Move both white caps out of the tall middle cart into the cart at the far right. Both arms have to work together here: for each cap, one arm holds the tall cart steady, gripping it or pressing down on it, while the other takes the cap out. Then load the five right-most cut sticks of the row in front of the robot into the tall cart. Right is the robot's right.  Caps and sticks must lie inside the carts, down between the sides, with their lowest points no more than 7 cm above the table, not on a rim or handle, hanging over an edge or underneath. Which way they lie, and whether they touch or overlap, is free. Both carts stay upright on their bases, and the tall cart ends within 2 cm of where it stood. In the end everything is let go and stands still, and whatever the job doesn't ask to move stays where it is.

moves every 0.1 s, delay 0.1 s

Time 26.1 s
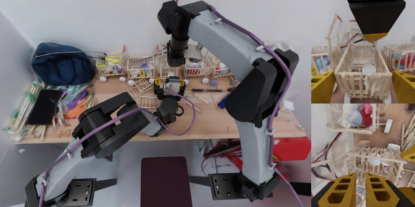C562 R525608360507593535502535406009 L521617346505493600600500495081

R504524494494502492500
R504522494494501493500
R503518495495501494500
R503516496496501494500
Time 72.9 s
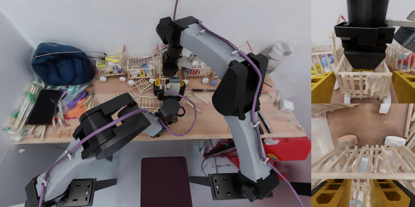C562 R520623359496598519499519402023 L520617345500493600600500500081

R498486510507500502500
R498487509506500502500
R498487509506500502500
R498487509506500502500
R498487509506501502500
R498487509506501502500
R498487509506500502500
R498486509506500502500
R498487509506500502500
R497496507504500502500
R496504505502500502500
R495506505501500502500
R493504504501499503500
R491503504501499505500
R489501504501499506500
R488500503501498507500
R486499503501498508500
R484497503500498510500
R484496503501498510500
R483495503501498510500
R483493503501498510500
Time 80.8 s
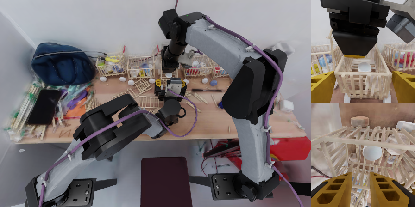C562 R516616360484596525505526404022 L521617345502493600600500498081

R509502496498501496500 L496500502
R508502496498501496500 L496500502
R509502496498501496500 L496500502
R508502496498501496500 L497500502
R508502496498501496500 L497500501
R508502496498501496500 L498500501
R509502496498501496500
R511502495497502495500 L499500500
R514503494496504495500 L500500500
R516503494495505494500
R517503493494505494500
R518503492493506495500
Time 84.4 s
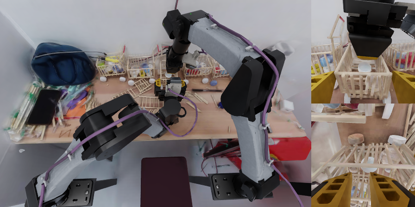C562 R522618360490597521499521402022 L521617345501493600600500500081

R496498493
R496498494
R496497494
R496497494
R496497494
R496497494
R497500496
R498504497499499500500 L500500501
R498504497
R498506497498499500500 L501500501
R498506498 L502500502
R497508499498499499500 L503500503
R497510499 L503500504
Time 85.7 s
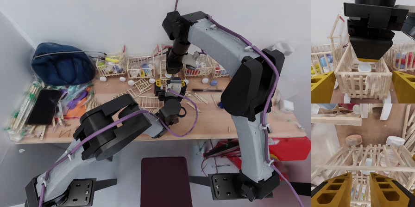C562 R522619359491598520499520402022 L521617345500493600600500500081

R497512499 L503500504
R497511499 L503500504
R497509499498499499500 L502500503
R498510498 L502500503
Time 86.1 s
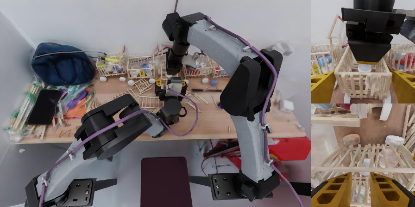C562 R522620359491598519499519402022 L521617345500493600600500500081

R497510499 L501500503
R497507499 L501500503
R497506499 L501500503
R497506499 L501500503
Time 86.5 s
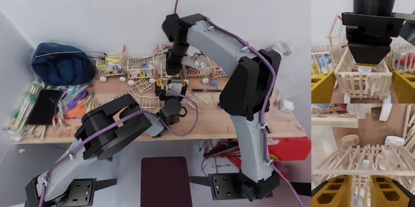C562 R522621359492598519499519402022 L521617345500493600600500500081

R497506499 L501500503
R497506499 L501500502
R497506499 L501500502
R497505499 L501500502
R497505499
R497503499
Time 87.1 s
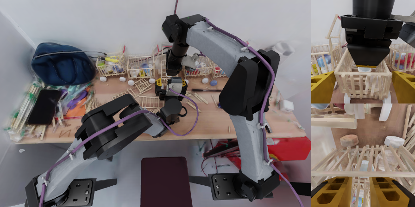C562 R522622359492598518499518402022 L522617346500493600600500500081

R497502499
R497502499
R497502499
R497502499
R498501500
R498500500
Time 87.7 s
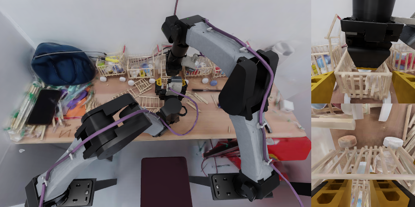C562 R522622359492598518499518402022 L522617346501493600600500499081

R498499500
R498499500
R498499500
R498499500
R497499500500499500507
R497499500500499500507 L501500499
R498499500500500500510 L502500499
R499498499500500500506 L504500499
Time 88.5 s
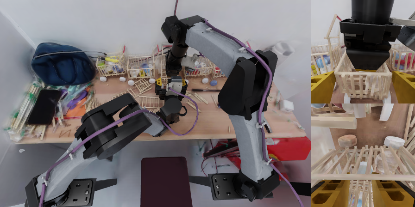C562 R522623359492598517499517402031 L522617346501493600600500499081

R499498500 L504500498
R499498501 L504500497
R498499500 L503500497
R498501500 L503500497
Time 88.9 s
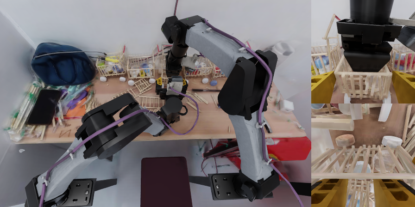C562 R522623359492598517499517401034 L522617347501493600600500499081

R499504500500500500500 L502500497
R499506500499500500500 L502501497
R499509500 L502500497
R499511499498500499500 L502500497
R498510499 L502500496
R499509499 L502500497
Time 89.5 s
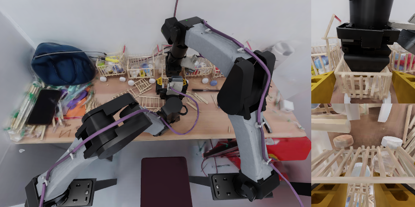C562 R522624359493598516499516401034 L522617347501493600600500499081

R499508499 L502500497
R499508499 L501500497
R499508499 L501500497
R500508499 L501500497
R500508499 L501500496
R500508499 L502501496
R500507498 L500500497
R500507498 L500500498
R500507498 L500500498
R500507498 L500500498
R500507498 L500500498
R501507498 L500500498
R501507498 L500500498
R501507498
R501507498 L499500498
R501507498
R501506498
R501508498 L500500499
R501510498497500499500 L500500500
R502509498497500499495
R501509498498500499495
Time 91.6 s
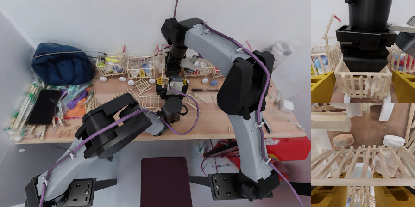C562 R522625359492598516499516401032 L523617347501493600600500499081

R501508497498499499492
R501506497498499499492 L498500501
R502506497498499499492 L498500501
R501506497498499499492 L498500501
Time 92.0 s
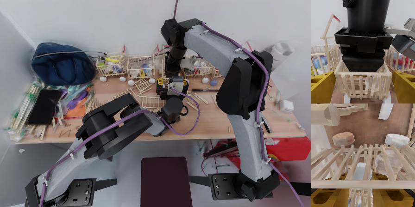C562 R522626359492598516499516401028 L523617346502493600600500498081

R501506497498499499495 L498500501
R501506497498499499506
R501506497
R501506497
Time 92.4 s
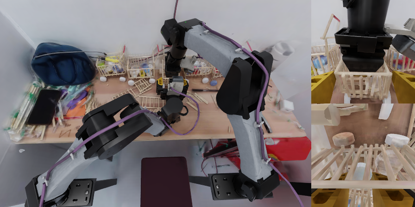C562 R522626359492598516499516401028 L523617346502493600600500498081

R501506497
R502506497
R502506497
R501506497
R501506497
R501506497
R501506497
R501506497
R501505497
R501505497
R501505497
R501491498501500500500
R500475500504500502500
R501475500504500502500
R501461500507500503500
R500446500510500505500
R500436501512500506500
R500422502515500507500
R499423503515500507500
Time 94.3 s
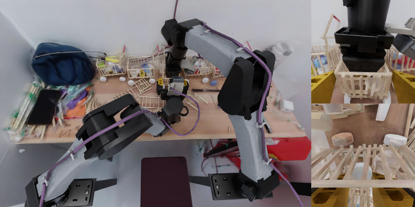C562 R522624359492598517499517401028 L523617346501493600600500499081

R498428502514500507500
R500425501514500507500
R501422500515500507500
R501426500514500507500
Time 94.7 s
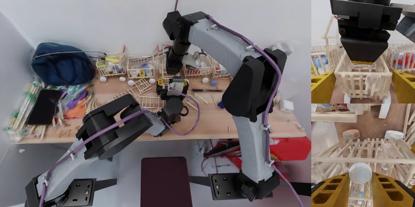C562 R522618359490597521498521402028 L523617346501493600600500499081

R500428500514500507500
R501428499514500507500
R501428498514500507500
R501430498514500507500
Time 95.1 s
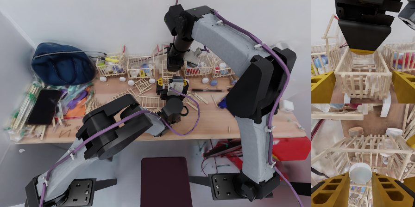C562 R522612359488596525498525403028 L523617346501493600600500499081

R501438498512500506500
R501447499510500505500
R501456499508500504500
R501459499508500504500
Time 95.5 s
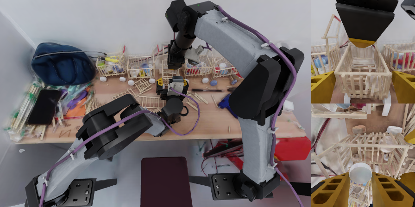C562 R522609359487596527498526404028 L523617346501493600600500499081

R500462500508500504500
R500465501507500503500
R499464501507500504500
R499465502507500503500
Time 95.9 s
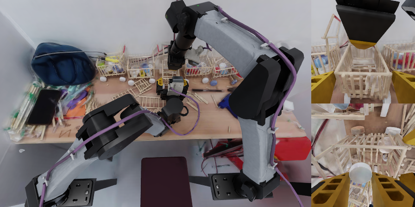C562 R522610359488596526498526403028 L523617346501493600600500499081

R499468502507500503500
R499468502507500503500
R500467503507500503500
R500467503507500503500
R499467503507500503500
R499467502507500503500
R499467503507500503500
R500467503507500503500
R500467503507500503500
R499467503507500503500
R499467502507500503500
R499467503507500503500
R500467503507500503500
R500467503507500503500
R500500500500500500500
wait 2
R499487502503500502500
R498475504506500503500
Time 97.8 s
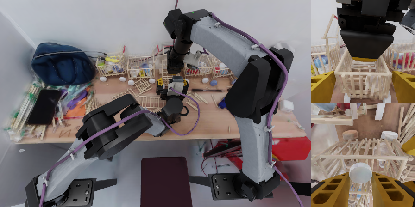C562 R523617358490597520498520402028 L523617346501493600600500499081

R498473504506500503500
R498473504506500503500
R498473504506500503500
R498473504506500503500
R498473504506500503500
R498473504506500503500
R498474504506500503500
R499476503505500503500
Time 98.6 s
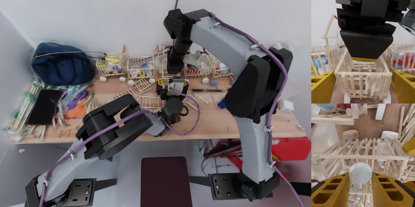C562 R522615358490597522498522402028 L523617346501493600600500499081

R500480502504500502500
R500484501503500502500
R499487500503500501500
R500488499
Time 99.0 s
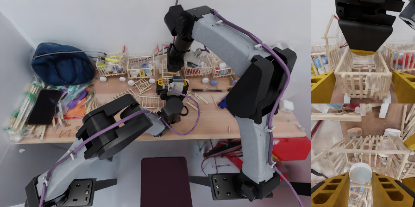C562 R522613359489597524498523403028 L523617346501493600600500499081

R500488499
R501488500
R501489500
R501490500
R501490500
R501490500
R501491500
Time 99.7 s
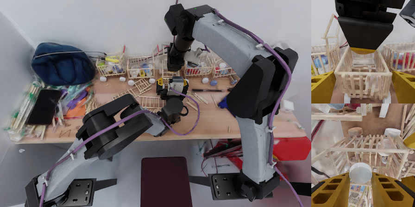C562 R522612359488596525498525403028 L523617346501493600600500499081

R501494500
hold
R501503500
R501503500
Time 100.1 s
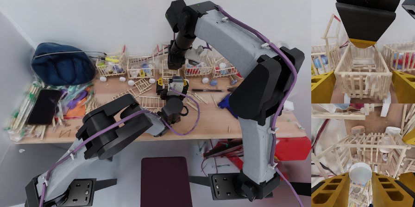C562 R522609359487596526498526404028 L523617346501493600600500499081

R501503500
R501503500
R501503500
R501503500
R500503500
R500503500
R501503500
R501498500500500500500
R501492500502500501500 L499500499
R501477499505500502500 L498500499
R501463498507500504500 L498500499
R501468498506500503500 L498500499
R503467497507500503500 L497500500
R504467497507500503500 L496500500
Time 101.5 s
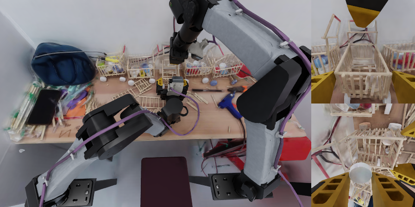C562 R522598359484593534496534406028 L523617346501493600600500499081

R505468497507500502500 L496500500
R515468498507499499500 L496500500
R525472500507498495500 L496500500
R523483502505498494500 L496500500
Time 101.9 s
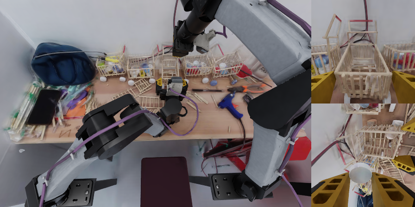C562 R524586357481589541497541409028 L522617346502492600600499498081

R533490506504498491500 L497500500
R539495509503497487500 L497500501
R541498510502496486500 L497500501
R546497509502495484500 L497500501
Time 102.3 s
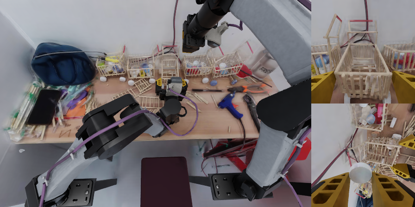C562 R535584359488589543502544410028 L522617346502492600600499498081

R547495509502495483500 L497500501
R546495508501494483500 L497500500
R547493506501494482500 L497499500
R548494505500494482500 L498500500
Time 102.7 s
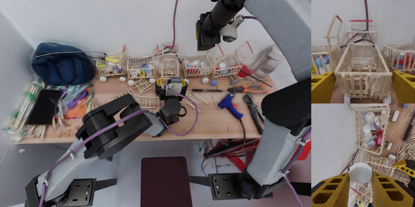C562 R547583361498590544510544411028 L522617346502492600600499498081

R548497503499494482500
R549496502498494482500
R550494501497494482500
R545494500497494483500
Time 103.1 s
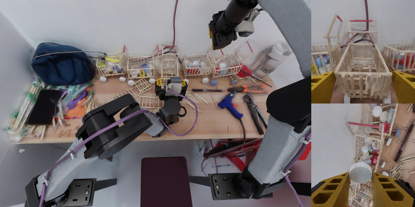C562 R561582362509590542521540411028 L522617346502492600600499498081

R544499502496496485500
R543507504494497486500
R539515508493500489500 L498499501
R535525512492502491500
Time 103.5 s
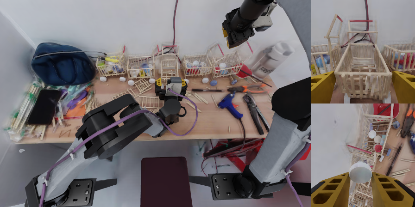C562 R574579361519589541527535411028 L522617346502492600600499498081

R529537514491503493500
R523546514489503495500
R520544512490503496500
R514536510492502497500
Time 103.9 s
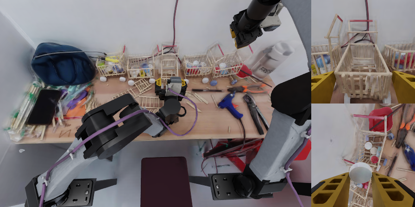C562 R583584364524590536525530408028 L522617346502493600600499498081

R513532510493502497500
R512532510493501497500
R512533510493502497500
R512532510493502497500
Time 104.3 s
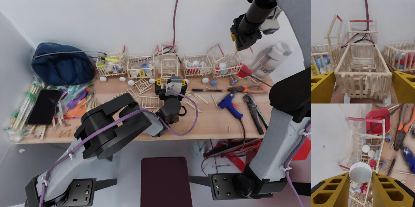C562 R585586364525591534524528407028 L522617346502493600600500498081

R512529510494502497500
R510526509495501498500
R510526509495501498500
R511526509495502498500
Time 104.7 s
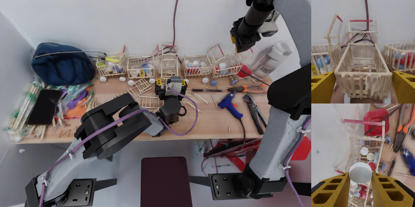C562 R587589365526591532523526406028 L522617346502493600600500498081

R509526509495501498500
R507526509495501498500
R506523508495501498500
R505522508496500498500
